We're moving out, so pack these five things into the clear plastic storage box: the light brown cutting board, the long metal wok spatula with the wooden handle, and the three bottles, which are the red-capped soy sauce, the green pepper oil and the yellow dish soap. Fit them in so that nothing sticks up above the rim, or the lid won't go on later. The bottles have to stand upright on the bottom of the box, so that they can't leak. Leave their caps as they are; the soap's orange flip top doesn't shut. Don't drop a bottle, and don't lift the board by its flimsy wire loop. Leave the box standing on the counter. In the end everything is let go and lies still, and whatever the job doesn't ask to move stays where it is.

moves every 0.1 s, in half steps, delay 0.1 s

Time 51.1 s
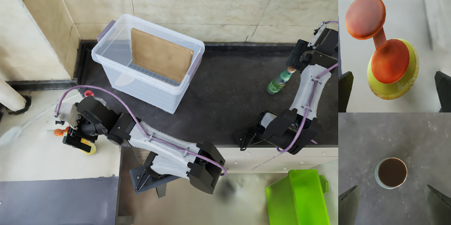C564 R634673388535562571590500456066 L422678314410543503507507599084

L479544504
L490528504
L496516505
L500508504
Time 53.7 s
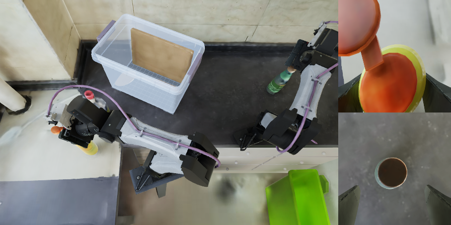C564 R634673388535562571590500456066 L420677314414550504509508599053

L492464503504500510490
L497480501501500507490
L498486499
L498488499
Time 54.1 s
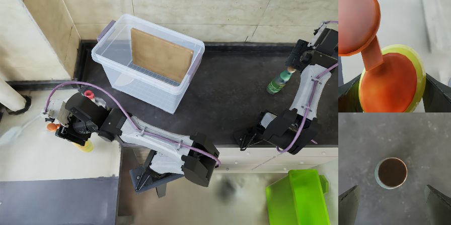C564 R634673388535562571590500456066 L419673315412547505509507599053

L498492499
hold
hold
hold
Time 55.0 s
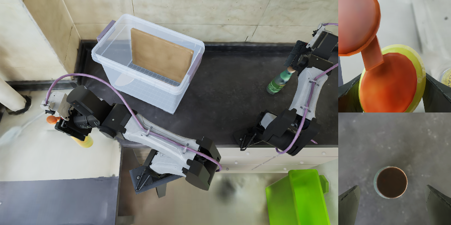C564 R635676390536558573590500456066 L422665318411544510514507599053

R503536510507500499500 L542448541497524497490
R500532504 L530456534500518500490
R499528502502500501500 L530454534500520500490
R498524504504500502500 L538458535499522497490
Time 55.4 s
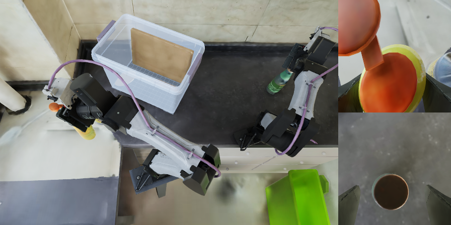C564 R636680392537554575590499456066 L427655322412544518524508597053

R498526506 L544450541498526495490
R497522503501500503500 L531464536500522496490
R496516500 L529466540500522496490
R496514498 L536472545497524492490
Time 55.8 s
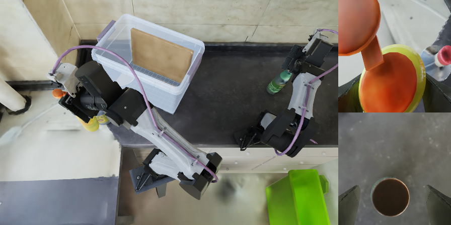C564 R637682393538552576590499456066 L434644326414542528534507594053

R496512498 L542462551497528492490
R496512500 L529470540498522495490
R496512500 L528470542499522497490
R496510500 L533472546496524494490
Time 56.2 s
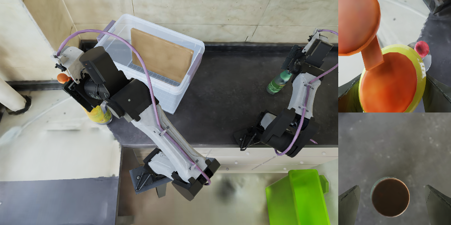C564 R637682393538553576590499456066 L439635331417542538545507589053

R496504498 L538464554496528494490
R497500501 L526476543498520495490
L524476548499522497490
L527476556497524497490
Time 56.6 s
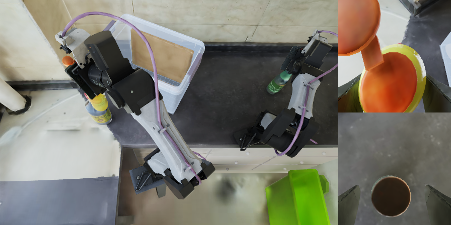C564 R637683392538553576590500456066 L445627337422541548555507583053

L530468568497528497490
L521482554498522495490
L521484556497520497490
L526484563497524497490
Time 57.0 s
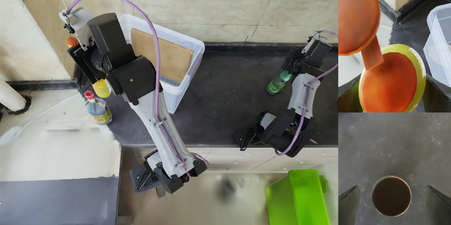C564 R636683393538553576590500456066 L449619345428538558564506577053

L532476576498528499490
L522490558497520497490
R500500500501500498460 L526496564497522497490
R500500500501500498460 L529498572497524497490
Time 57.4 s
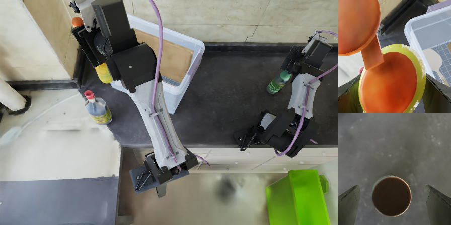C564 R636683393538553576590500456057 L453612353434535566572505569053

R501502498500500500460 L536492586498528499490
R501502498500500500467 L526504569497522497490
R501502498500500500467 L527514571495522496490
R500502500500500500467 L532516582495522496490
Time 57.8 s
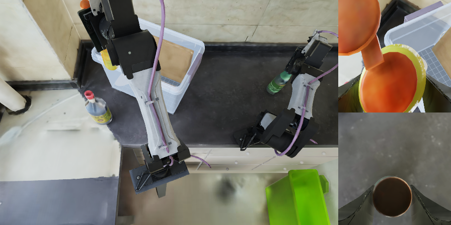C564 R636683393538553576590500456034 L457608362441533574579505561053

L538516597496526498490
L527522576494520498490
L527538571491520496490
L530544575491520496490
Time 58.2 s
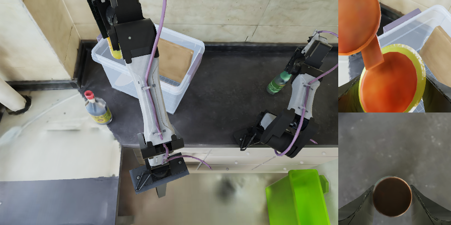C564 R636683393538552576590500456034 L461608373448532579585505553053

L535548585491522496490
L534570587487524495490
L532588586483524495490
L533602583479524494490
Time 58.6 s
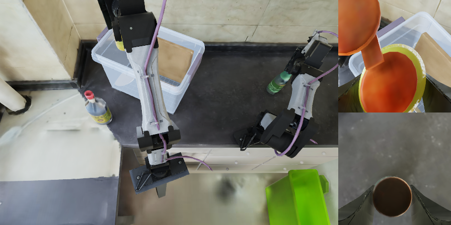C564 R636683393538552576590500456034 L464609383455529584589505546053

L528598565477520493490
R500484500 L528604565477520493490
R500468500 L529608566479520494490
R502452501 L533616572476522495490
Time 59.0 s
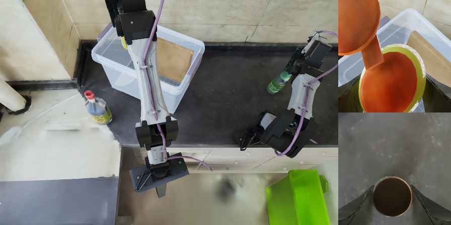C564 R636683392537553576590501456034 L467617392461532586592506539053

R503448503 L529608555476520495490
R506428511509500493490 L529612555476520495490
R507414514512500492490 L530614553479520494490
R508400512512500492490 L532620558481520494490
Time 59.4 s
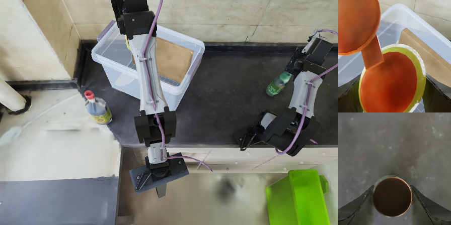C564 R635683391536558573590501456034 L469626399467536587594507533053

R513398516517500490490 L529612546479518494490
R515402521522500487490 L530622542476518495490
R513410522523500486490 L530624542480518496490
R511418520520500487490 L530614538482518497490
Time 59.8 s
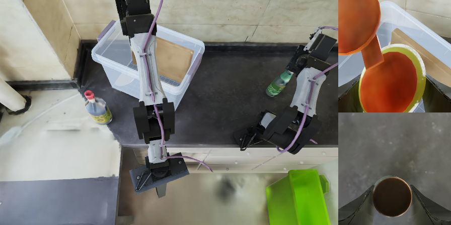C564 R635681390535561571590501456034 L471635406472538588596508527053

R511420520520500487490 L528622527479516494490
R512420518520500487490 L522622520481514494490
R511426515518500488490 L519632512483510495490
R508442512515500491490 L518642503483508495490
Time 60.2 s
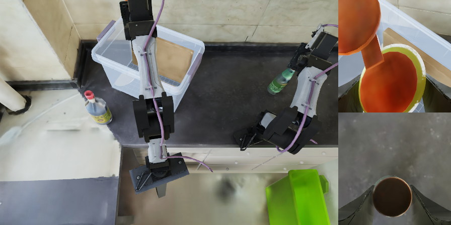C564 R636676391536558574590501456034 L472645411476539589597509523053

R506464507509500493490 L517620494483508495490
R501482503506500496490 L518612488485508494490
R500494500 L518604492491508496490
L518592488489506495490
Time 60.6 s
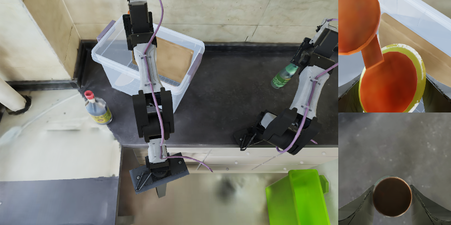C564 R636671393537553576590501456034 L472659413477541588597509522053

L518596482487506495490
L517586485491506494490
L518590483491506496490
L518580482487506495490
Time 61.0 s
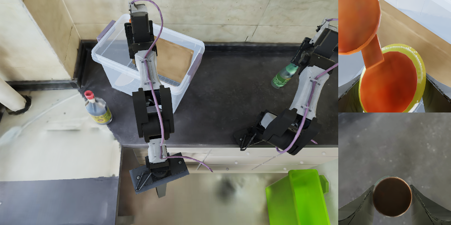C564 R636671393538552577590500456034 L472669413477541588597509522053

L518572483489506495490
L517566485491506494490
L518572483489506495490
L518572483488506493490
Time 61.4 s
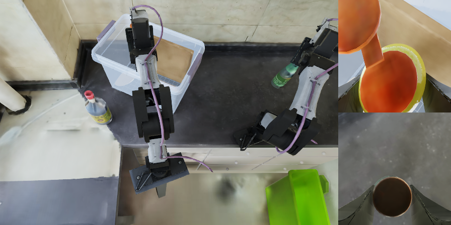C564 R636671393538552577590500456034 L472674412476541588597509522053

L517568485488506493490
L517568485488506493490
L517572485488506493490
L519574486488506493490
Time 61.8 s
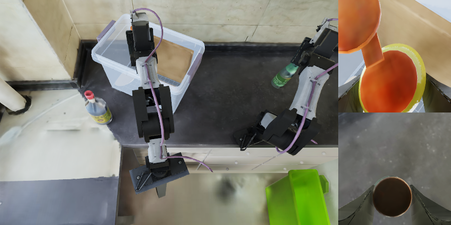C564 R636670393538552577590500456034 L472676412476541588597510522053

L519570486488506493490
L519566486486506492490
L519562486486506492490
L518560488486506492490
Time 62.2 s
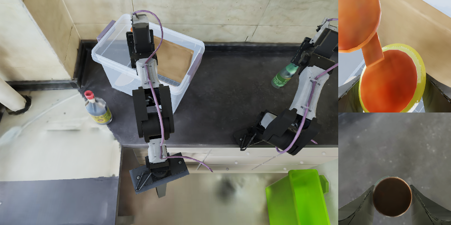C564 R636670393538552577590500456034 L472677412476540588597510522053

L518560488486506492490
L518560488486506492490
L516556487488506493490
L512538492491504494490
L508516497
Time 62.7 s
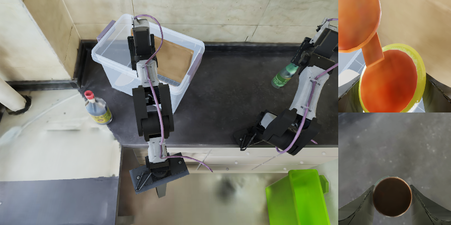C564 R636670393538552577590500456034 L474684410479546587598509519053

hold
hold
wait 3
R476482505499492502490 L500502500
R454464512499484502490 L498506499
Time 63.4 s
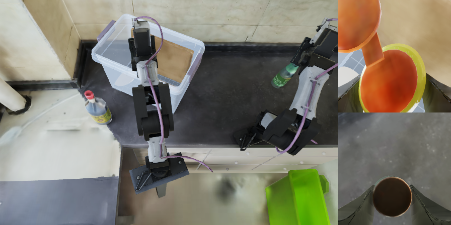C564 R636671393537552577590500456034 L474685410481546586598507518053

R459462511500486500490 L498506499
R456444517504486500490 L497508497497498501523
R451438515504484500490 L498510495497498501523
R439434516504480502490 L498510495497498501520
